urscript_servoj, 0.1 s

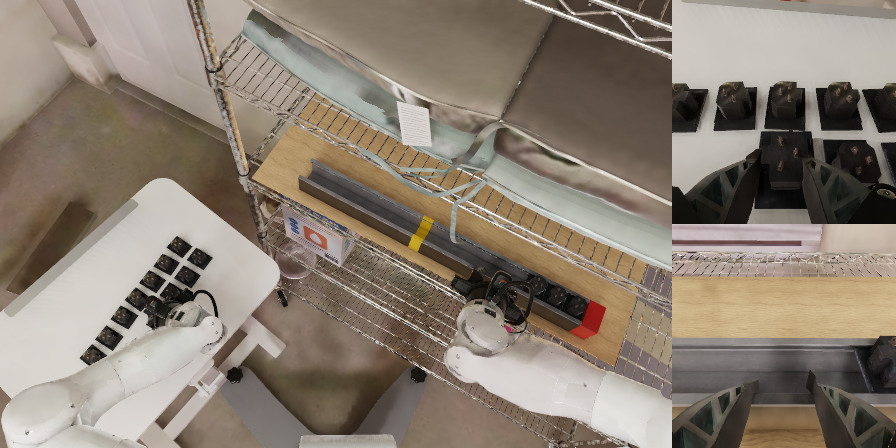R joints 73 -33 -81 -142 141 -23 -69, 403 -318 239, 71 -40 -58, -50 -86 -1, 42. L joints 20 -21 17 -108 -124 -33 76, 391 439 23, 35 61 -71, 87 -49 0, 29. Camera 72 22 1206, 43 -2 -90, 0 -100 2
servoj([1.2668, -0.5833, -1.4148, -2.4765, 2.4540, -0.3947, -1.2004]) # right
rq_move(134) # right
servoj([0.3465, -0.3681, 0.2991, -1.8895, -2.1664, -0.5775, 1.3312]) # left
rq_move(171) # left

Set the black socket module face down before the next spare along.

servoj([1.2613, -0.5771, -1.4179, -2.4810, 2.4691, -0.3871, -1.1970]) # right
rq_move(138) # right
servoj([0.3839, -0.4015, 0.3059, -1.8235, -2.1849, -0.5867, 1.2730]) # left
rq_move(212) # left
